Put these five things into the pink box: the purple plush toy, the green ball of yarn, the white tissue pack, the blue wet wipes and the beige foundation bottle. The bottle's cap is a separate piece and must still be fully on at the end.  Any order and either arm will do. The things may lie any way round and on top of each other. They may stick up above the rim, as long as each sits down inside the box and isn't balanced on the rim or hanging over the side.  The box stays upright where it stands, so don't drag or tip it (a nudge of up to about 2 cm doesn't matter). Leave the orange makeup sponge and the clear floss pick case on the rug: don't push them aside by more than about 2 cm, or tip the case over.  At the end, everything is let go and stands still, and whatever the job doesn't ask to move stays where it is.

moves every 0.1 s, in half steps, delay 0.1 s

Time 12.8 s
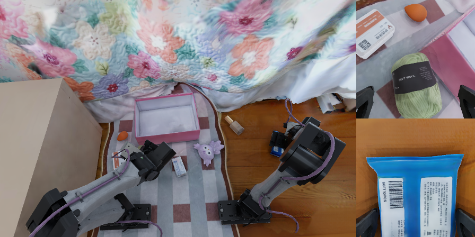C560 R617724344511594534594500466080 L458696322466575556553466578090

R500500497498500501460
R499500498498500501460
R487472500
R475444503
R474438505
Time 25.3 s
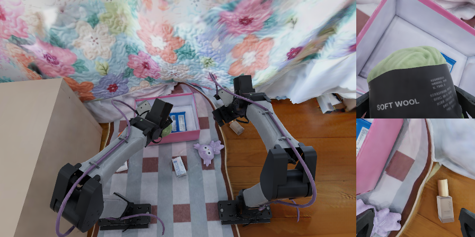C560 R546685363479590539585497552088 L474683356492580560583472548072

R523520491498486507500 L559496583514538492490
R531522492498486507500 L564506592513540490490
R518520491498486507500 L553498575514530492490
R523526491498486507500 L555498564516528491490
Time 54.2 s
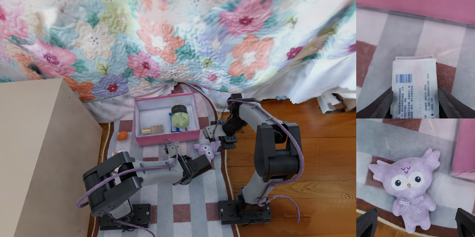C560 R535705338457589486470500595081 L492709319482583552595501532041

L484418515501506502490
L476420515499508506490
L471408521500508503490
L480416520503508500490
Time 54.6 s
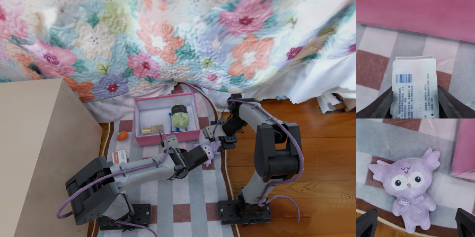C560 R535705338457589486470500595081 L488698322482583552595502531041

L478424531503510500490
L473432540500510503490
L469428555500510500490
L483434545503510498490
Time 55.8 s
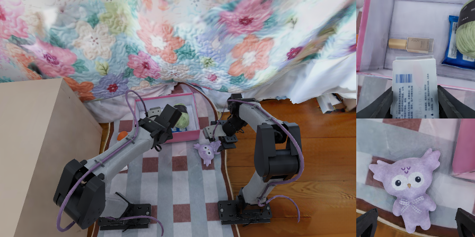C560 R535705338457589486470501595081 L472688346482586548596506526041

L504480586512512493490
L502482590512510493490
L496486605512508493490
L497482590512506493490
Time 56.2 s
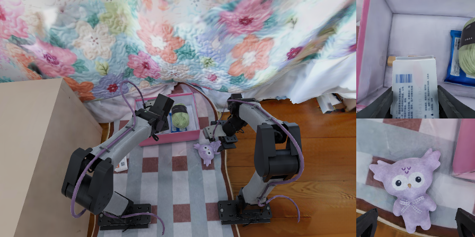C560 R535705338457589486470501595081 L469690357484586547597505524041

L503484575515508494490
L508486564515508494490
L504500569515506494490
L499514576514504495490
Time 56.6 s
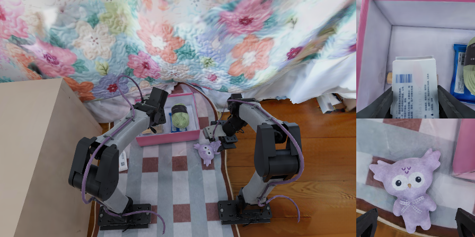C560 R535705338457589486470501595081 L467693364485587548597505522041

L498524574514504495490
L501526572515504494490
R499508496 L502528566517504492490
R500516493 L502532560517504492490
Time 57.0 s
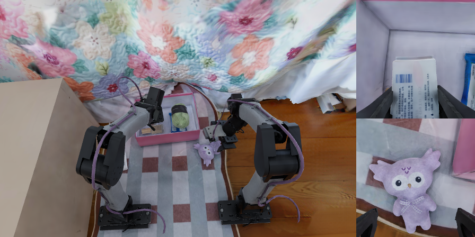C560 R535705338457589486470501595081 L464702371485587547598505522041

R496540491 L501544552515502494490
R492558489 L502548543514502495490
R491566494503502500500 L503542538514502495490
R488560501 L505530536515502496490
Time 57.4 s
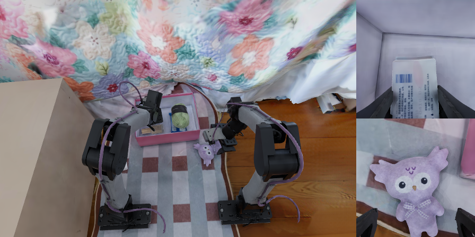C560 R535711335457589484471503596081 L462712374486587547598504521041

R488550507507500502500 L505518536515502496490
R489540508507500502500 L504522529512502496490
R489532506 L503524520506502498490
R490528503 L504518515506502498490
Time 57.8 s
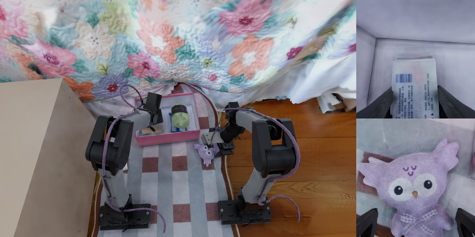C560 R535717335457589486471501596081 L462716377487585551598503521041

R488526501 L505514514506502498490
R489528498 L505512514506502498490
R490528497 L505514516505502496490
R490526497 L505512516505500496490
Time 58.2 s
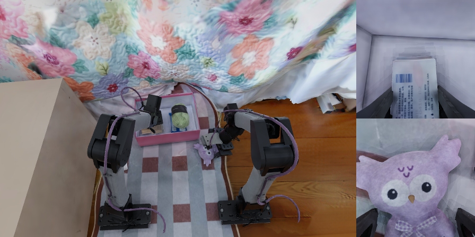C560 R534720336457589487471501596081 L462719377487585551598503521041

R490520497 L506506515508500497490
R490516497 L506498515508500497490
R492512496 L507498512508500497490
R492510496 L507498512506500498490
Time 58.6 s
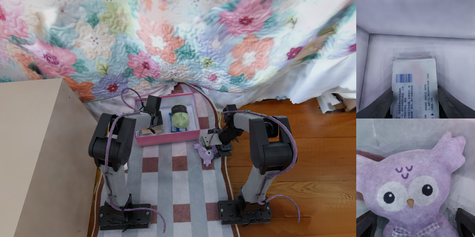C560 R534721336457590487471500596081 L462720377487585551598503521041

R494510495 L507498512506500498490
R494510495 L506498511
R494508495 L504498509
R496504498 L505498506
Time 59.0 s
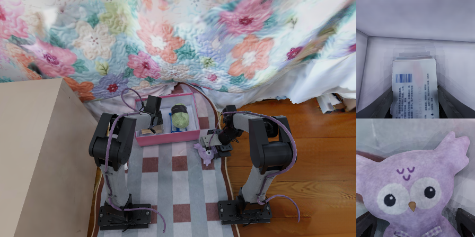C560 R533722335457589487471500596081 L462720378487584552598502521041

L504498505
L502496503
hold
hold
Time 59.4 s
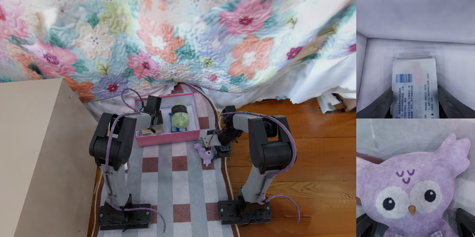C560 R533722336457589487471500596081 L462720379487584553598501521041

hold
hold
hold
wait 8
R500500500500500500460 L499500498500500500524
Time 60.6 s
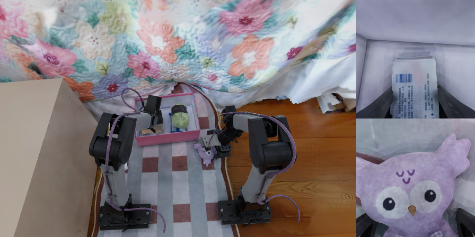C560 R533722336457589487471500596081 L462719379488584553598501521041

R500500500500500500460 L499500498500500500524
R500500500500500500460 L499500498500500500522
R500500500500500500460
R500500500500500500460
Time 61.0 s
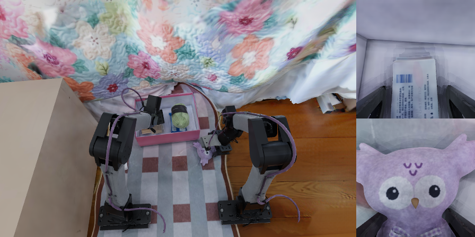C560 R533722335456589487471500596059 L462719379488584553598501521063

R500500500500500500460
R500468493 L507468492
R499434488 L513438488
R497388482 L513392478
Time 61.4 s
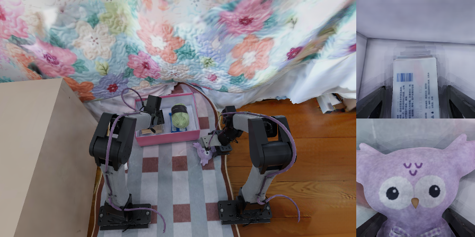C560 R533721334457589485471501596059 L462719377487585551598502521063

R492352486 L515350474
R474338499 L499336458503504498500
R460342500 L479346441497506500500
R446382508492502499490 L462388429488508501500
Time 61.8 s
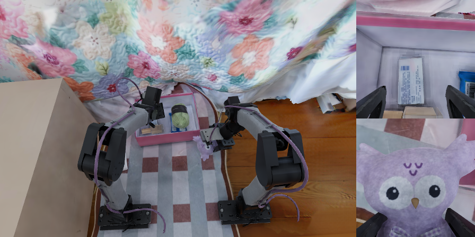C560 R530699336456589490470496595059 L464694375490582556598498520063

R441416514492506499490 L455420426484510502500
R439440522490508500490 L449442428482512503500
R453462520492508499490 L463458443487512502500
R451474534494516499490 L466450448490514500500
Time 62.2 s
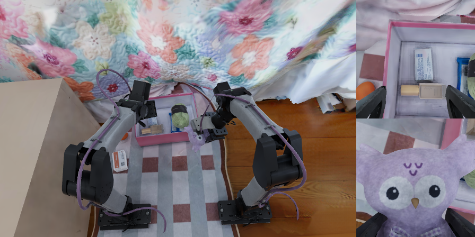C560 R520688340457589488470499595059 L457683365491586551598500518063

R444480542497522500490 L465442449493514500500
R433484557500526500490 L455432446494514499500
R443486555503524500490 L467440455497512500500
R440486560506526501490 L467440452496512498500
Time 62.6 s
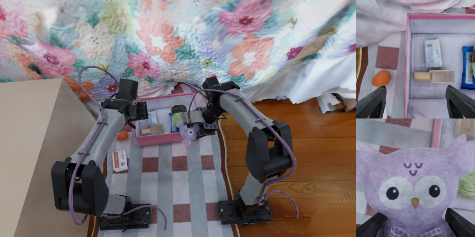C560 R512688345456589487478503598059 L450675359494587549599499515063

R436484565507528502490 L467442449494514499500
R423484574510530503490 L457436445494514499500
R436486565511526502490 L467442452497512500500
R436488562510522500490 L473440453497512500500
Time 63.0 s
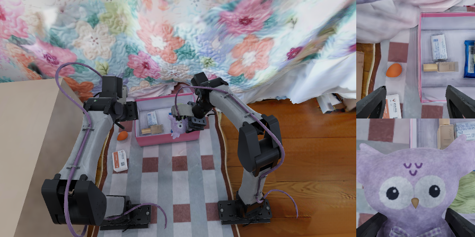C560 R501688351454589491490505599059 L443666353495588548599499513063

R433486564512518499490 L474438452496512501500
R421486571512514499490 L465430449497508500500
R436488558512510499490 L472440456497508500500
R441488551510508500490 L486454461499508498500
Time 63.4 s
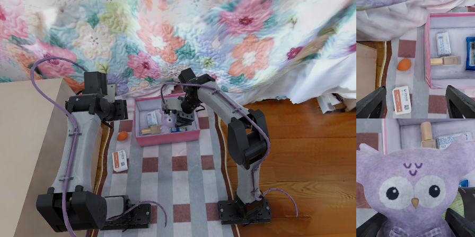C560 R490688358454589494495504600059 L437657348495588547599499512063

R445490546510508500490 L497466470497510500500
R437492549510506500490 L501478477497508500500
R431498544509504498490 L501482484
R433508540509504498490 L503490490
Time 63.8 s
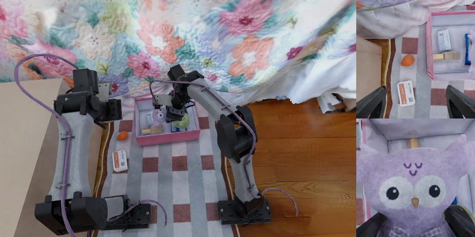C560 R481689364454589495497503600059 L436653346497589546600499509063

R437514539509504498490 L501492492
R451530531509504498490 L501490494
R461540529509504498490 L502490496
R474550522510504500490 L502490496
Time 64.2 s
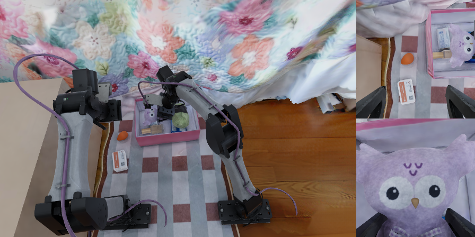C560 R473695366455589494497505600059 L436653345497589545600499508063

R479552523511504502490 L500492497
R484554519511502502490 L500492497
R484544522514502502490 L500494500
R482534523515502504490
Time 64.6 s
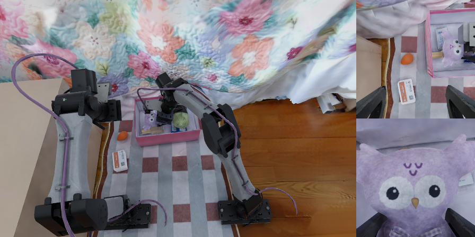C560 R473705365456590493498507600059 L436652345498589546600499507063

R482524523514502502490
R482518523514502502490
R485510524512502503490
R489512518511502502490
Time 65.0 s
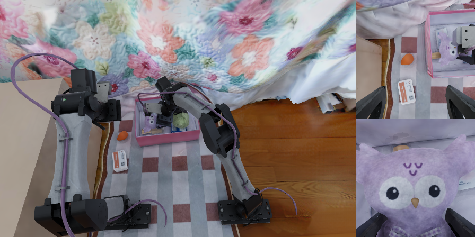C560 R472708366455589494498505600059 L436652345498589546600499507063

R489514518511502502490
R490516517511500502490
R488518517511500502490
R488512517511500502490
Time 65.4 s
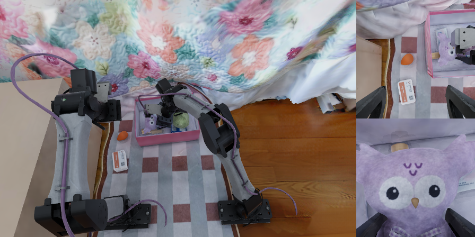C560 R472711365455589495498505600059 L436652345498589546600499507063

R488508517510500500490
R489504518510500500490
R489500518510500500490
R489498518511500502490
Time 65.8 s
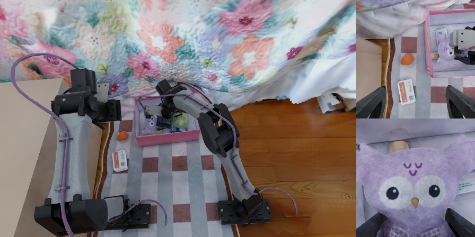C560 R472712365455589494498505600059 L436652345498589546600499507063

R489494518511500502490
R490494517511500502490
R492494513508500501490
R494494509
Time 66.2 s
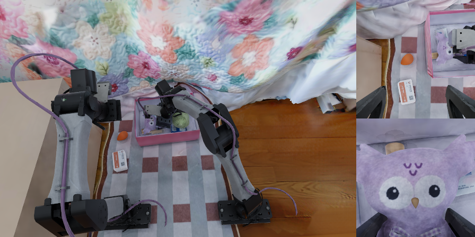C560 R471712367455589498498501600059 L436652345498589546600499507063

R496496505
R500496503
R498496501
R500496500
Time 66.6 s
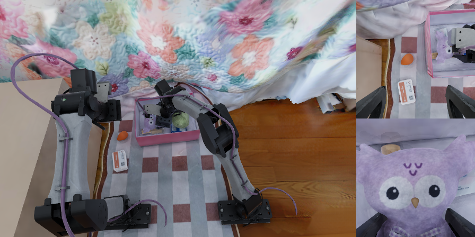C560 R471712368455589499498500600059 L436652345498589546600499507063

hold
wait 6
R500496500498500501524
R500496500498500501524
R500496500498500501521
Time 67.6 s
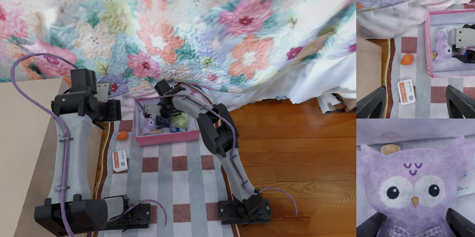C560 R470712368455589499498500600082 L436652345498589546600499507063

hold
hold
hold
R505468504500502500500
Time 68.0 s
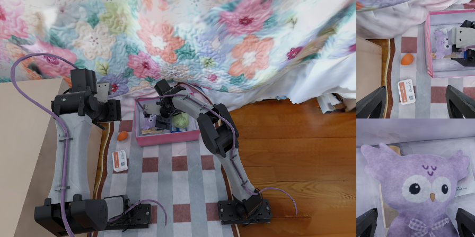C560 R470712368455589499498500600082 L436652345498589546600499507063

R507438510
R524398509504516502500
R541374502505530504500
R574366485504544502500
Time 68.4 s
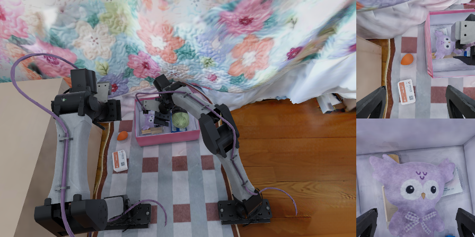C560 R471701369453589502502499600082 L436652345498589546600499507063

R595362477504552502500
R606374471502546499500
R609390469498536497500
R608400467492522493500
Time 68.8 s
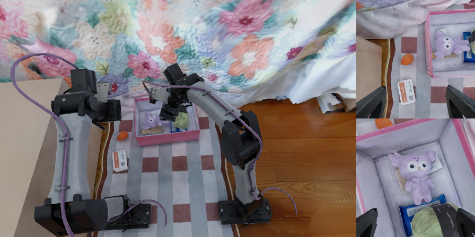C560 R484677365451586514522496597082 L436652345498589546600499507063

R609404462487512492500
R581422468490506493500
R551434472494500495500
R526462471495496496500
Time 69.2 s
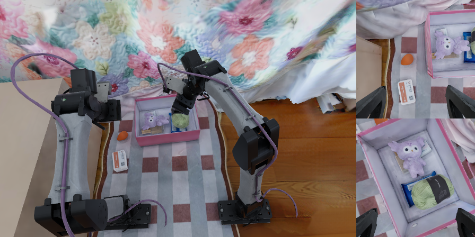C560 R498664363455588515530499595082 L436652345498589546600499507063

R512482476496496498500
R508494484
R506496488
R504494492
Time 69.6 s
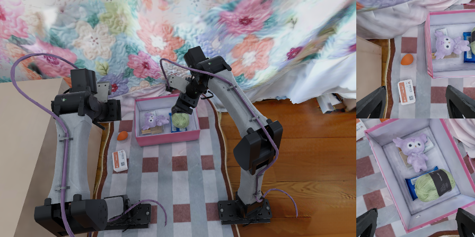C560 R499662361456589512529501596082 L436652345498589546600499507063

R504494495
R504494495
R504494495
R501496494
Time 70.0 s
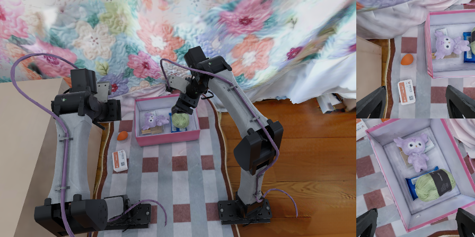C560 R499662360455589512528501596082 L436652345498589546600499507063

R500500497
R500504500
R500506500
R500504500
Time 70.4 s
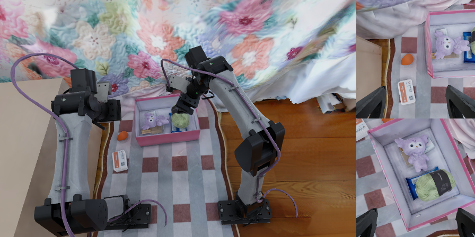C560 R499661360455588513528500596082 L436652345498589546600499507063

hold
hold
hold
hold
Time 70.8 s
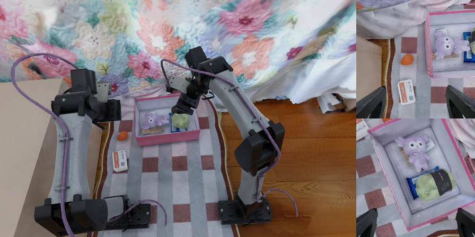C560 R499661360455589512528501596082 L436652345498589546600499507063

hold
hold
hold
hold
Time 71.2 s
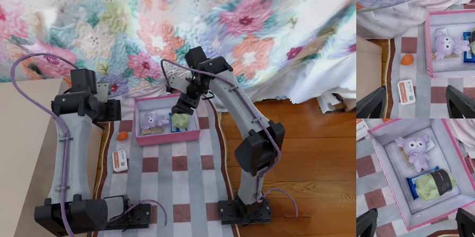C560 R499661360455589512528501596082 L436652345498589546600499507063

hold
hold
hold
hold
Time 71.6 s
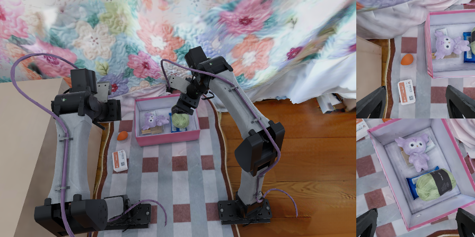C560 R499661360455589512528501596082 L436652345498589546600499507063

hold
hold
hold
hold
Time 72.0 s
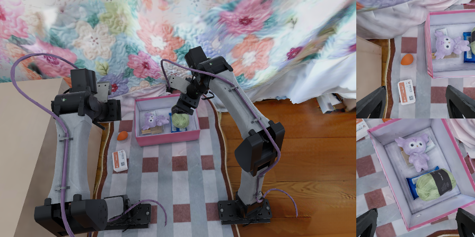C560 R499661360455589512528501596082 L436652345498589546600499507063

done
